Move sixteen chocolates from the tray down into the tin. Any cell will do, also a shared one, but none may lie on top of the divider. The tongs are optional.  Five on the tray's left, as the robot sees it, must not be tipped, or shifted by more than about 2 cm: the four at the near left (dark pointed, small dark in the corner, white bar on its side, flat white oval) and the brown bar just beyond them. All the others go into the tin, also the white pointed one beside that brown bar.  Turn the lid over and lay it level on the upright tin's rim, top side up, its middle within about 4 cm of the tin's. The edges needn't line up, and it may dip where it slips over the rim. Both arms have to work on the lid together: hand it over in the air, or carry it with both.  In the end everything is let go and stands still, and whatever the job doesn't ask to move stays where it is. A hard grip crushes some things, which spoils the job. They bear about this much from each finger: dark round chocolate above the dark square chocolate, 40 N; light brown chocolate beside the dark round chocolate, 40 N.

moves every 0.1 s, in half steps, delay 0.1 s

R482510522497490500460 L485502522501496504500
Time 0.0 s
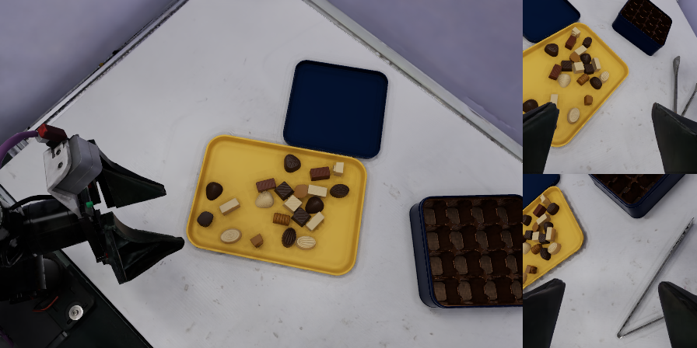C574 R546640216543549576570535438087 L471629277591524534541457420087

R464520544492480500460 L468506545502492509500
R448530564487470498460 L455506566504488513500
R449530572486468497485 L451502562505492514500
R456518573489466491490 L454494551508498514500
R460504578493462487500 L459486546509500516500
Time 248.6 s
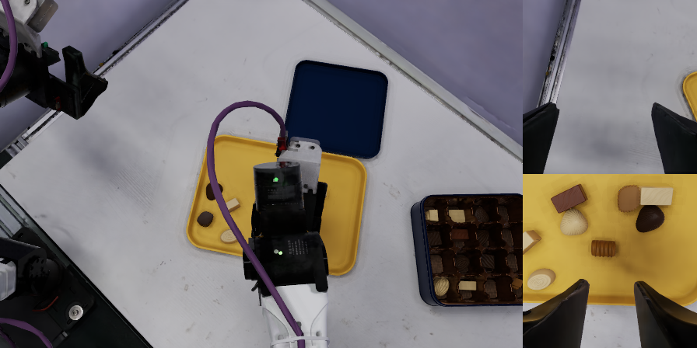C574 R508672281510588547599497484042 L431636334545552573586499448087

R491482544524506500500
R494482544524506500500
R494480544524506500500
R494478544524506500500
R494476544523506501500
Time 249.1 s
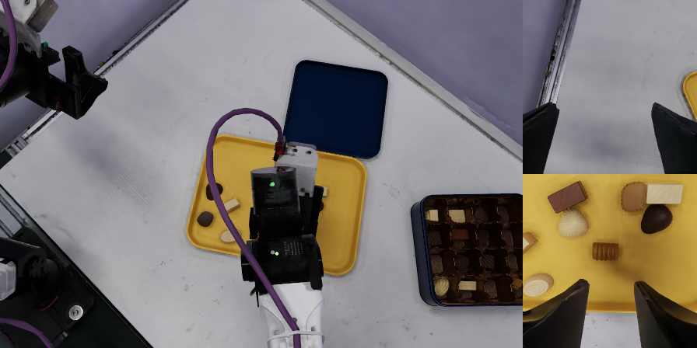C574 R508676280511588547599497483042 L431636334545552573586499448087

R494478544523504501500
R495478542523504501500
R494480541523504501500
R494474541523504501500
R495468542523504501500
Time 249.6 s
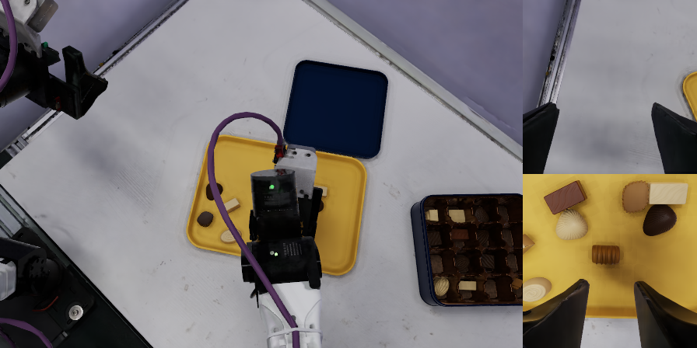C574 R508679280511587547599497483042 L431636334545552573586499448087

R494464544523504501500
R495464542523504501500
R495464542521504499500
R495464542521504499500
R494464541521504499500
R494464541521504499500
R495462542523504501500
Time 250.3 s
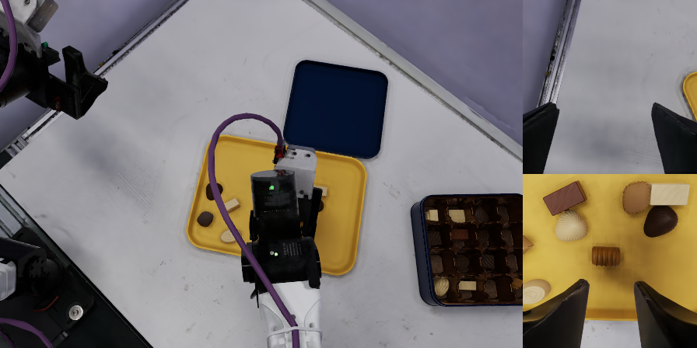C574 R508679281511587548599497483042 L431636334545552573586499448087

R495462542523504501500
R495462542523504501500
R496462539521504499500
R496462539521504499500
R496464537520504501500
R494464535520504501500
R496464534517504501500
R496466534517504501500
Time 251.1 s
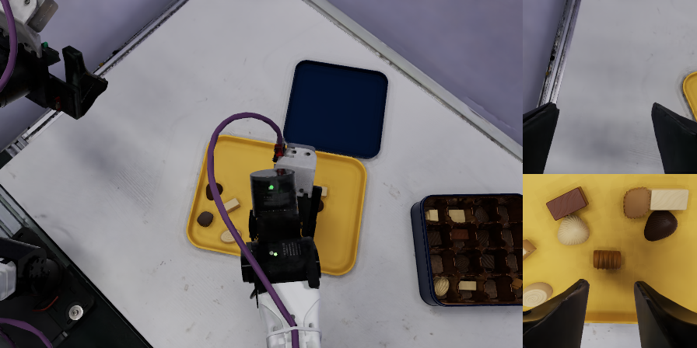C574 R508679282511586549598497483042 L431636334545552573586499448087

R497466532517504501500
R497466532517504501500
R497466532517504501500
R497466532517504501500
R497466532517504501500
R496466531517504501500
R496468528514502501500
R496472520511502500500
R498478515508500500500
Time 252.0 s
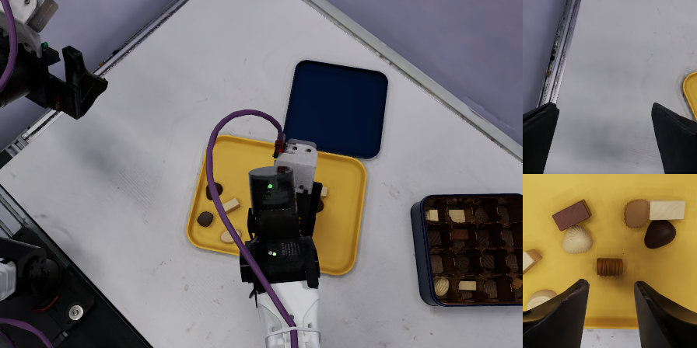C574 R507678284511584553598498481042 L431636334545552573586499448087

R500482511507500499500
R498482510506500500500
R500482508
R498482507
R498482507
R498490510
R498498510
R500506511
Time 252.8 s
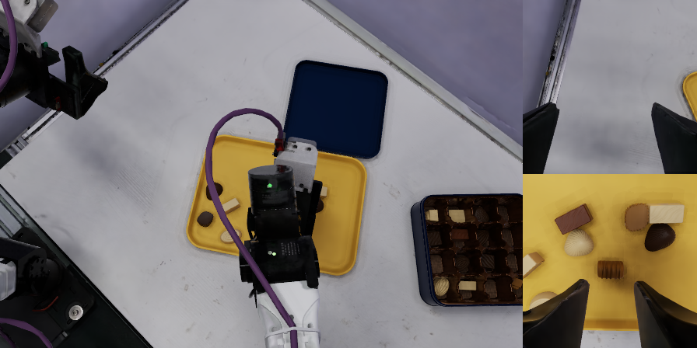C574 R507677285512584553598499481042 L431636334545552573586499448087

R498514510
R500524506
R501536501
R502542496
R502544496
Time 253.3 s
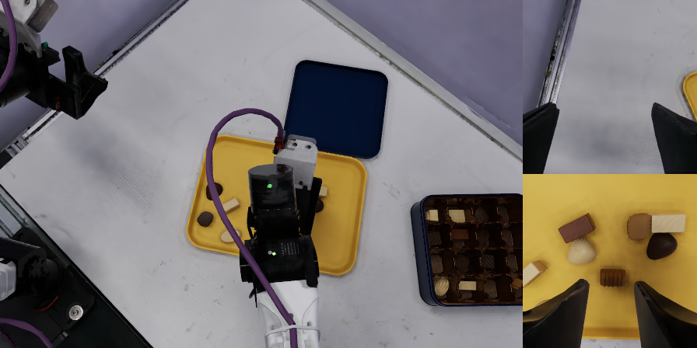C574 R507678287511582556598500481042 L431636334545552573586499448087

R502534496
R500528497
R502528496
R502526496
R502530493
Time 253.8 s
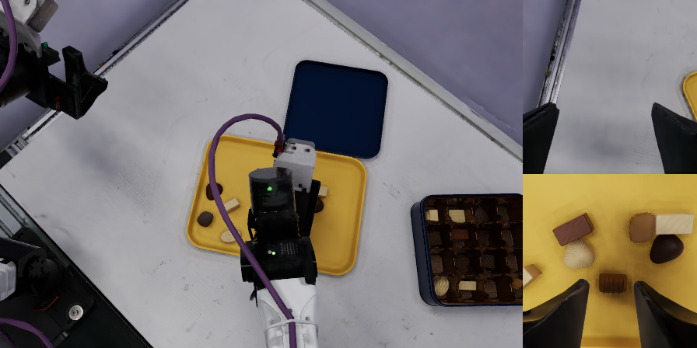C574 R507682287511582556598500481042 L431636334545552573586499448087

R502532493
R502530493
R502528493
R502522493
R502518493
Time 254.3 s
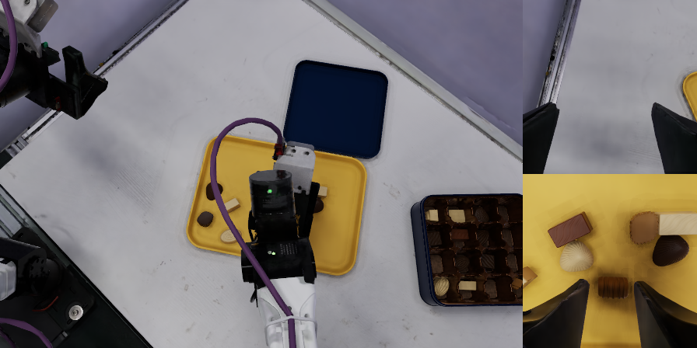C574 R507685287511582556598500481042 L431636334545552573586499448087

R502516493
R502516493
R502516493
R502514493
R502512493
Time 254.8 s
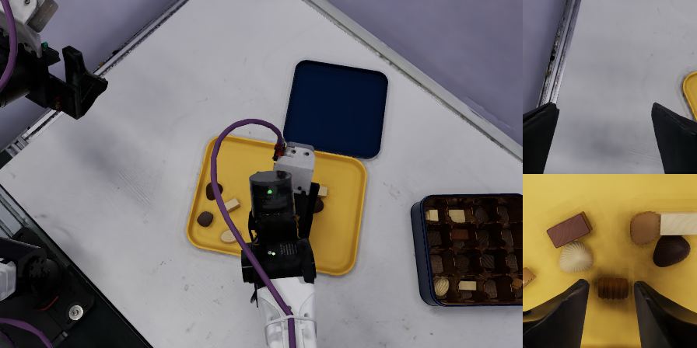C574 R507685287511582556598500481042 L431636334545552573586499448087

R502512493
R502512493
R500510494
R500510494
R502508496
R502508496
R502510496
R502510496
R502510496
R502508496
R502508496
R502508496
R502508496
R502508496
R502508496
R502504496
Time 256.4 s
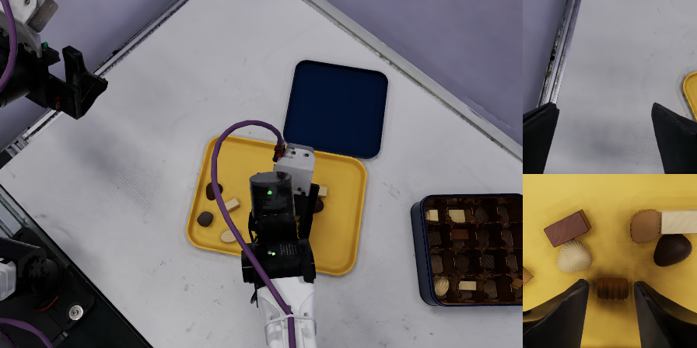C574 R507686287511582556598499481042 L431636334545552573586499448087

hold
hold
hold
R500498500501500499480
R500498500501500499480
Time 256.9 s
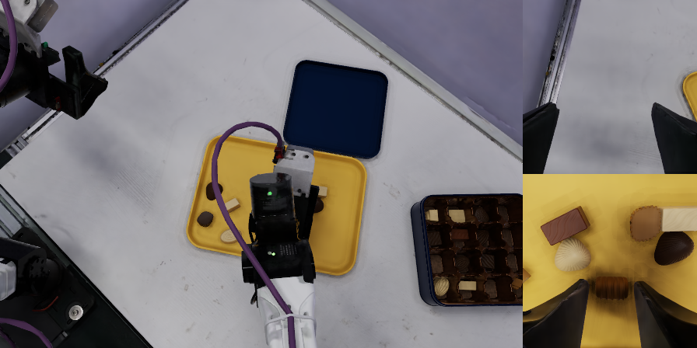C574 R507687286511583555598499481039 L431636334545552573586499448087

R501498501501500499485
R500496500501500499493
R500496500500500500493
R500496500500500500493
R500466500
R500438500
R501410499500504500490
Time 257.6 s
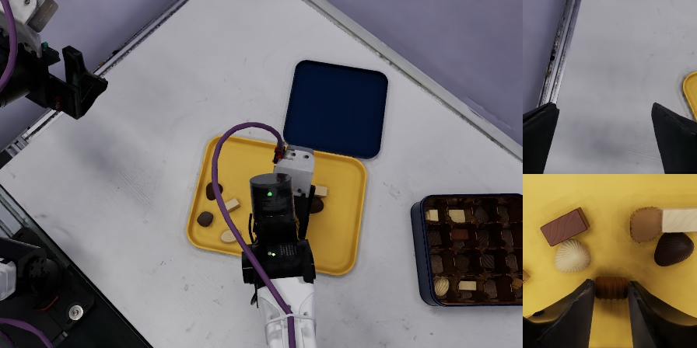C574 R507687286512583555598499481030 L431636334545552573586499448087

R501382501503508500490
R513370499506516500490
R526364490507524499490
R548374478507532499490
R568382470509538498490
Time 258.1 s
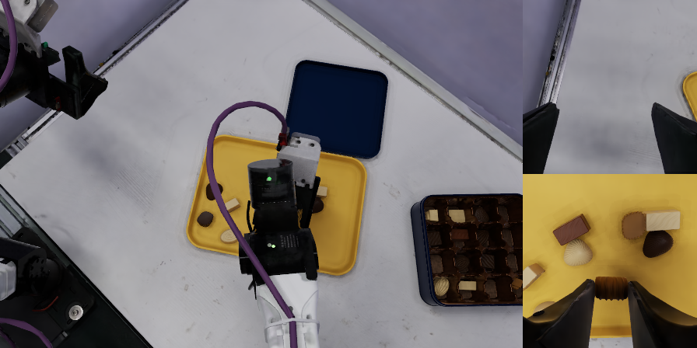C574 R508676287515583553597498475029 L431636334545552573586499448087

R585398465509544498490
R602410466509548498490
R609418465510550496490
R606422465510552496490
R600424464512552495490
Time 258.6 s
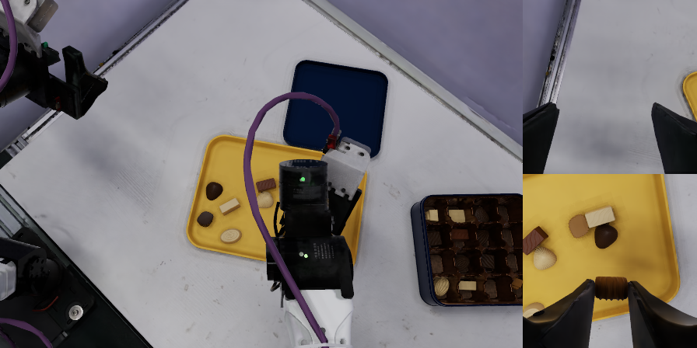C574 R522668282529583548588497453029 L431636334545552573586499448087

R598424461512552495490
R598424461512554495490
R601422462512554495490
R603420462513556493490
R602422460512556492490
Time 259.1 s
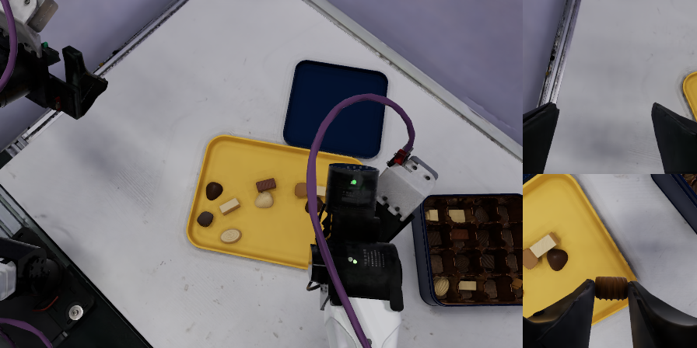C574 R539664277543582539570497429029 L431636334545552573586499448087

R602432457510554490490
R599440454509554492490
R601458453506552492490
R601470453503550492490
R599490454502548493490
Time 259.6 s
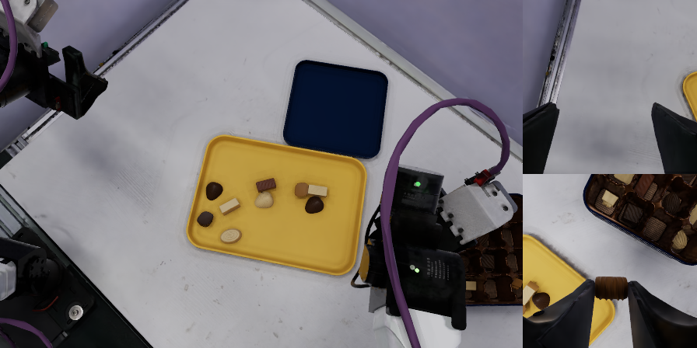C574 R556657272556578528545499411029 L431636334545552573586499448087

R595508456499546493490
R582528459497542494490
R571536465497538494490
R548522475499526496490
R533522480500520494490
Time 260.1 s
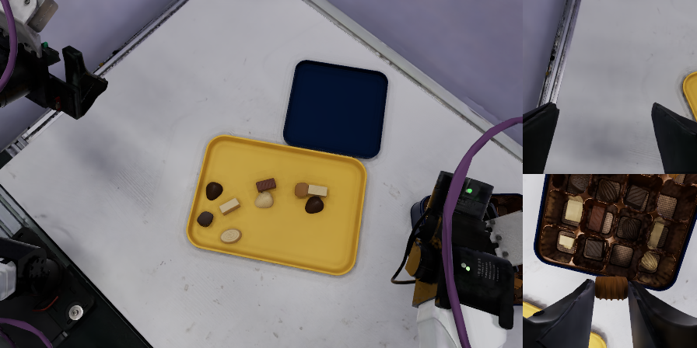C574 R571663267562577514523499403029 L431636334545552573586499448087

R526526484500516494490
R520524487499514493490
R522524488499510496490
R520520489500508494490
R519518488499508496490
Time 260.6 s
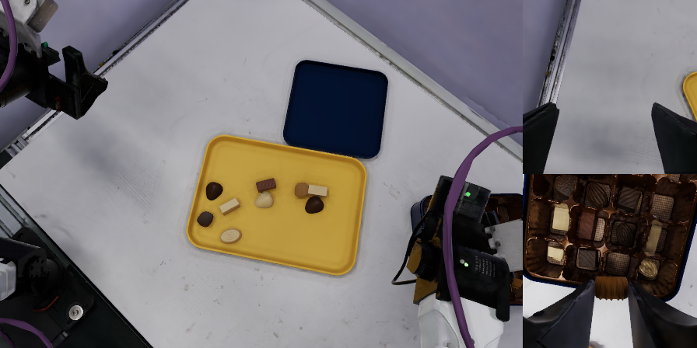C574 R573668266563577510517499402029 L431636334545552573586499448087

R519516488499506496490
R517510492500506494490
R517510489499506496490
R516510488497506494490
R515508489497506494490
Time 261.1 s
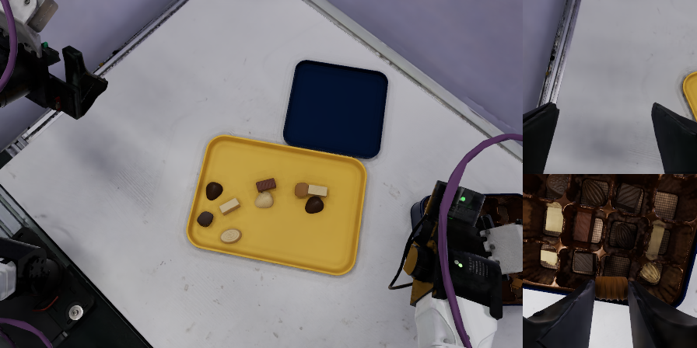C574 R573672266563577510517499401029 L431636334545552573586499448087

R516512488497506494490
R513512488496506496490
R513508488497506497490
R513502488497506497490
R513500488497504497490
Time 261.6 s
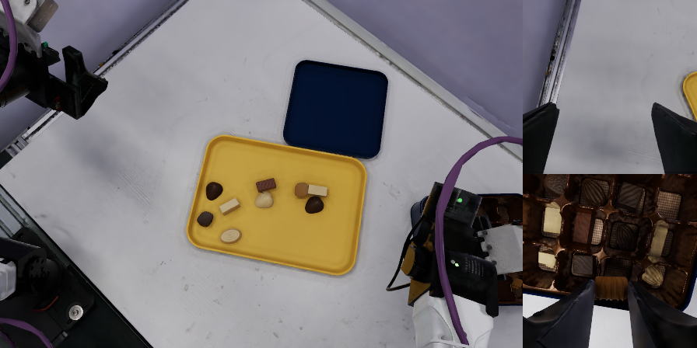C574 R573674266563577510516500401029 L431636334545552573586499448087

R513498488496504496490
R515498486496504496490
R513498485496504496490
R513498485496506496490
R513498485496506496490
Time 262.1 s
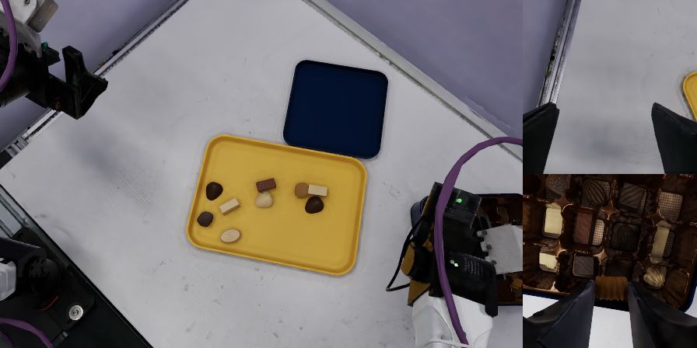C574 R573675266563577511516500401029 L431636334545552573586499448087

R513494485496504496490
R513494485496504496490
R513494485496504496490
R512494486496504496490
R512494486496504496490
R512494486497504497490
R510494488
R510494488
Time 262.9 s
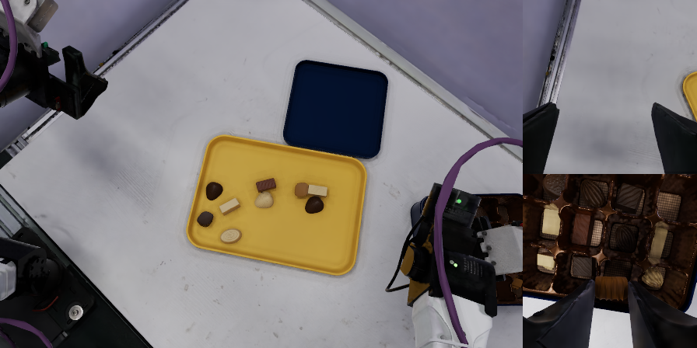C574 R574675266564576510516500401029 L431636334545552573586499448087

R509494489
R509494489
R509494489
R509494489
R507494490
R509492492
R509492492
R506492492
R506492492
R506492492
R505494493
R505498493
R502500493
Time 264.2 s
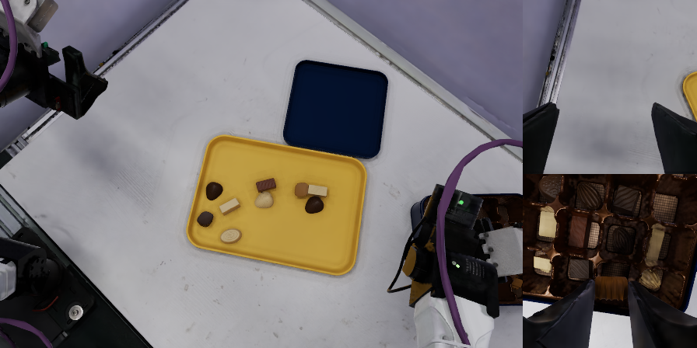C574 R574675265564576509515499401029 L431636334545552573586499448087

R502502493
R502504496
R504502499
R503502500
R503502500
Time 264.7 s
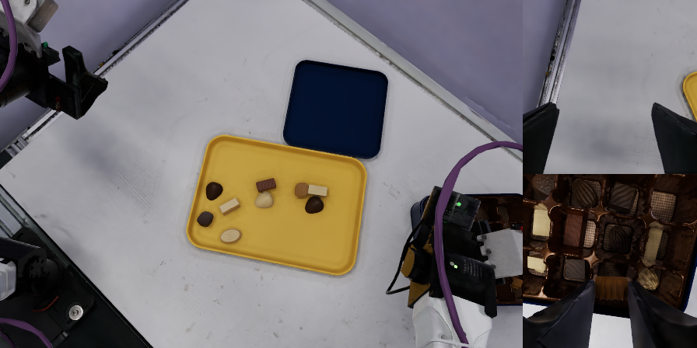C574 R574676264564576508515498401029 L431636334545552573586499448087

R504502499
R504502499
hold
hold
hold
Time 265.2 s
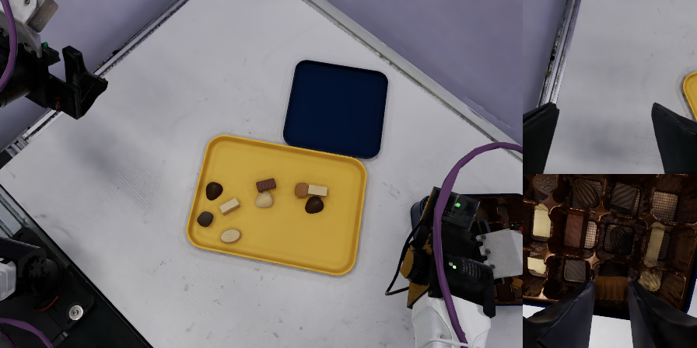C574 R574677264564576509515499401029 L431636334545552573586499448087

hold
hold
hold
R501500499499502499514
R499500499499502499506
hold
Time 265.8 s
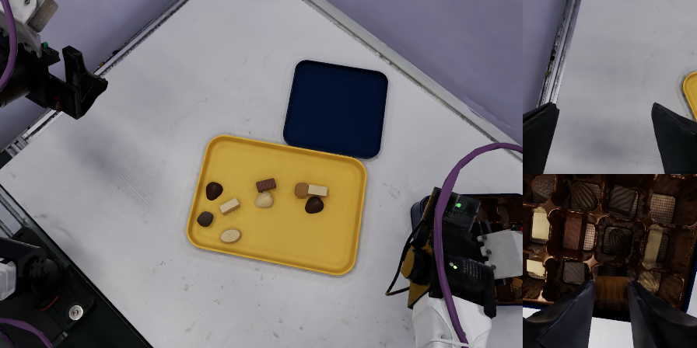C574 R575677264565576508515498401035 L431636334545552573586499448087

hold
R496502501
R496502501
R496502501
R496472504506500500500
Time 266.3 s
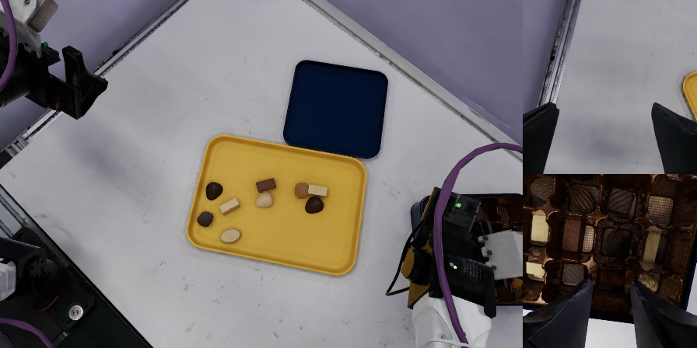C574 R575677264566575508514498401035 L431636334545552573586499448087

R497442506511498498500
R497414506517498495500
R498386507524498491500
R488364511523498492500
R480358513519498494500
R462384524511486498500
R445412529506476497500
